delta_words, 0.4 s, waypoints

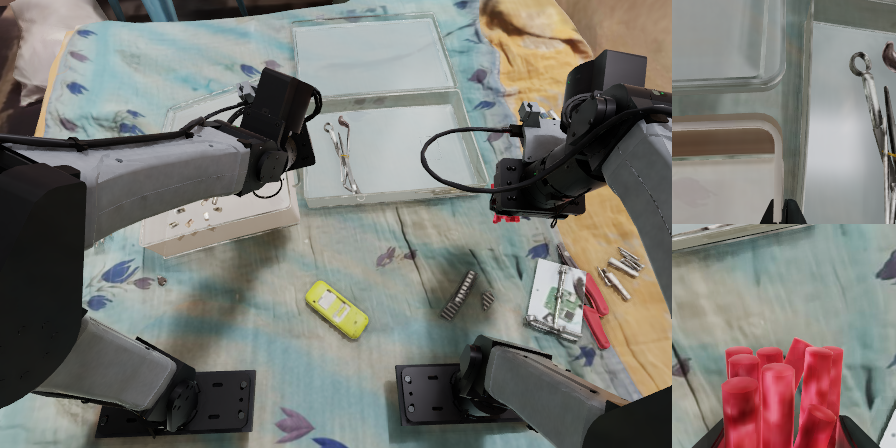R 262 447 280, 2 95 30, 100 0 -7, 40. L -76 491 414, 1 72 69, 97 -18 18, 2. Camera 615, 2 88 48, 100 -2 0

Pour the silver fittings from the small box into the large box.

R close 7 L right 57 up 133 away 34 tipaway 7 ccw 1 tipright 21 close 2
